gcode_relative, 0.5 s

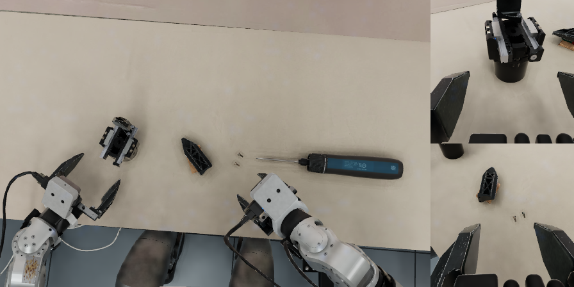R 233 -62 109, 48 64 -60, 80 -60 1, 47. L 228 213 61, 85 -42 -31, -44 -90 1, 79. Camera 127 -15 1010, 19 3 -98, 15 -99 0

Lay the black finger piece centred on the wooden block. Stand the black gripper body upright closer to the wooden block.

T1 G91 G1 X-4.7 Y-10.7 Z4.9 A1.9 B0.7 C2.3 S46.7
T2 G91 G1 X-4.4 Y2.3 Z3.4 A0.0 B0.0 C0.0 S79.8
